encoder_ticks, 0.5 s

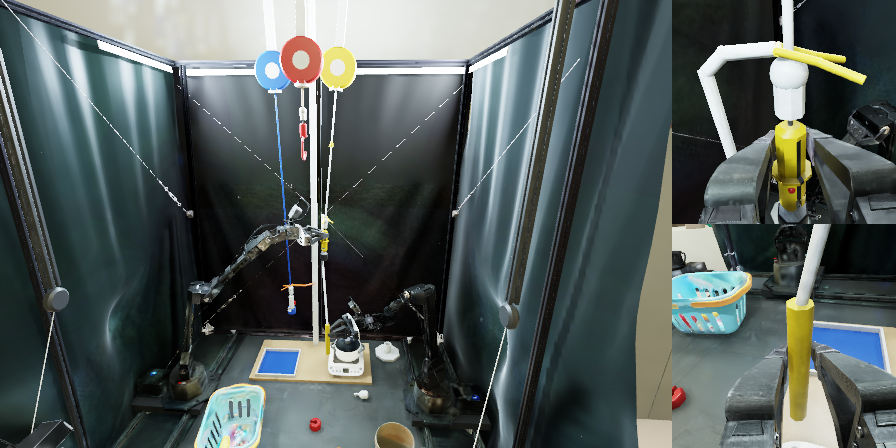R joints -53 11 38 -78 -77 43, 167 -70 206, -35 94 -6, 94 34 -6, 18. L joints 18 10 -52 8 42 -8, 191 -51 632, 40 -92 -2, -92 -40 1, 20. Camera -999 -168 1026, 96 6 -28, 6 -100 1
1439,2171,2481,1156,1175,2543,18,2253,2157,1460,2144,2529,1958,20

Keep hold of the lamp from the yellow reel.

1439,2171,2482,1156,1175,2543,0,2256,2152,1469,2144,2525,1957,0
